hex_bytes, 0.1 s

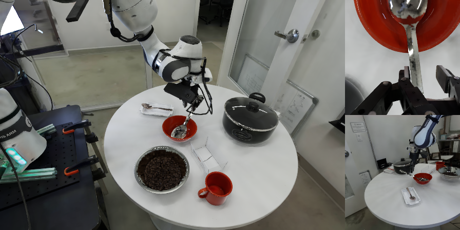R 95 542 710, 8 98 16, -78 -3 62, 42. Camera 658, 2 64 77, 100 -3 0

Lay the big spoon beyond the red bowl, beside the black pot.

8027F07FB8027F67DA87A
